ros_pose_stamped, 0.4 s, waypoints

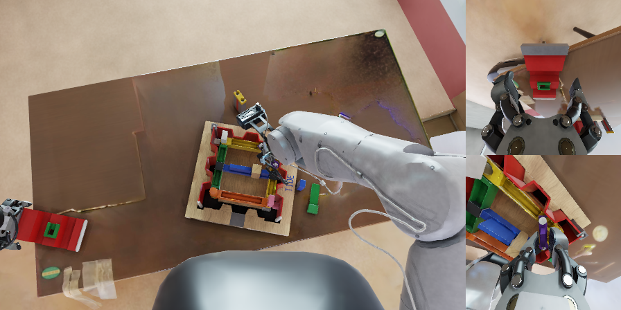R 465 -71 105, 17 15 -97, 59 -81 -2, 19. L 248 591 66, -1 -1 -100, 99 -15 -1, 104. Camera 190 16 1005, 28 1 -96, 4 -100 0
right_pose: {position: {x: 0.4646, y: -0.0711, z: 0.1053}, orientation: {x: -0.946, y: -0.305, z: -0.103, w: 0.044}}
right_gripper: {position: 0.0193}
left_pose: {position: {x: 0.2475, y: 0.5912, z: 0.0658}, orientation: {x: 0.758, y: 0.653, z: -0.005, w: 0.001}}
left_gripper: {position: 0.1039}

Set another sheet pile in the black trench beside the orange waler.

right_pose: {position: {x: 0.4644, y: -0.0708, z: 0.1053}, orientation: {x: -0.946, y: -0.305, z: -0.103, w: 0.044}}
right_gripper: {position: 0.0203}
left_pose: {position: {x: 0.2478, y: 0.5913, z: 0.0213}, orientation: {x: 0.758, y: 0.652, z: -0.003, w: -0.001}}
left_gripper: {position: 0.1043}
